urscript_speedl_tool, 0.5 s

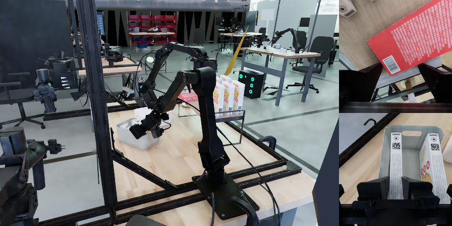R -150 505 973, -59 74 34, 52 1 86, 21. L 165 409 1296, 0 100 0, -98 0 19, 78. Camera 572, 0 38 93, 100 0 0

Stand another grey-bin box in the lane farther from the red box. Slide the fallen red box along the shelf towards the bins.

speedl(in_tool([0.118, 0.009, -0.162, -0.02, -0.02, -0.20]), a=5) # right
rq_move(201) # right
speedl(in_tool([0.021, 0.023, -0.021, 0.03, 0.01, -0.06]), a=5) # left
rq_move(24) # left
